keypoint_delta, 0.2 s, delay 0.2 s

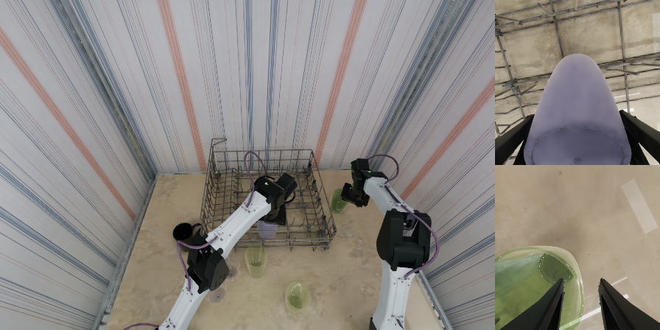R 422 814 563, 14 94 30, 87 3 -49, 33. L 54 739 434, 0 97 25, 99 4 -13, 70. Camera 898, -2 72 70, 100 3 0

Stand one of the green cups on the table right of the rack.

R500500500504500498496500502 L500501500466499505535502496
